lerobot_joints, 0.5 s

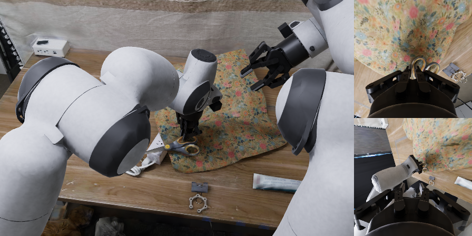R joints -20 18 7 -96 40 83 -64, 555 -206 330, -26 74 -62, -12 -67 -74, 45. L joints -53 32 25 -109 -10 133 -17, 539 -30 81, -2 13 -99, -79 -61 -6, 9. Camera -157 -96 953, 66 9 -75, 13 -99 0
{"right_j1.pos": -19.5, "right_j2.pos": 18.2, "right_j3.pos": 6.8, "right_j4.pos": -96.4, "right_j5.pos": 39.8, "right_j6.pos": 83.4, "right_j7.pos": -63.8, "right_grip.pos": 52, "left_j1.pos": -52.8, "left_j2.pos": 31.8, "left_j3.pos": 25.0, "left_j4.pos": -109.4, "left_j5.pos": -9.5, "left_j6.pos": 133.3, "left_j7.pos": -16.8, "left_grip.pos": 11}

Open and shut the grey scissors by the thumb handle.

{"right_j1.pos": -15.1, "right_j2.pos": 13.7, "right_j3.pos": 10.0, "right_j4.pos": -109.5, "right_j5.pos": 44.4, "right_j6.pos": 95.7, "right_j7.pos": -64.5, "right_grip.pos": 53, "left_j1.pos": -43.3, "left_j2.pos": 23.0, "left_j3.pos": 20.1, "left_j4.pos": -113.0, "left_j5.pos": -23.4, "left_j6.pos": 131.7, "left_j7.pos": -2.3, "left_grip.pos": 0}
